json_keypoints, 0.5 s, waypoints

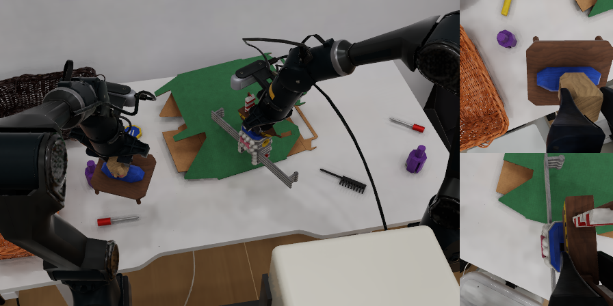R 296 -48 215, 32 17 -93, 48 -88 0, 26. L 243 254 236, 26 -6 -96, -41 -91 -6, 34. Camera -399 157 989, 63 -12 -77, -19 -98 0
{"right": {"points": [257.9, -68.2, 327.5, 284.8, -27.7, 215.4, 306.9, -67.9, 215.5]}, "left": {"points": [211.3, 260.5, 351.9, 231.5, 229.1, 234.7, 253.9, 278.1, 237.9]}}

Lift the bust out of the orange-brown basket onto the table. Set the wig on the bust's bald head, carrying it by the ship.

{"right": {"points": [260.1, -67.0, 332.5, 293.7, -37.4, 220.7, 303.4, -54.9, 220.8]}, "left": {"points": [226.4, 185.0, 313.5, 239.1, 166.2, 195.2, 250.6, 182.6, 195.5]}}
